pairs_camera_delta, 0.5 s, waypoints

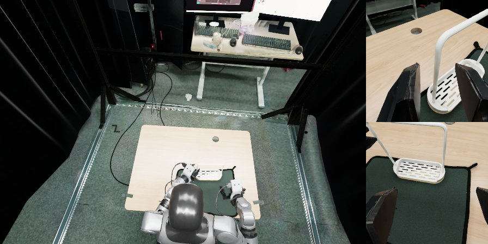R 238 331 1086, -20 -31 93, 98 -12 17, 80. L 75 263 1194, 61 -42 67, 76 53 -37, 35. Camera 1295, 1 -56 -83

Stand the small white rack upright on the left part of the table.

R: position x=+0 y=+0 z=+0 | L: position x=+8 y=-4 z=+11 rotation rx=+0.2 ry=-0.5 rz=+0.0 grip=-35
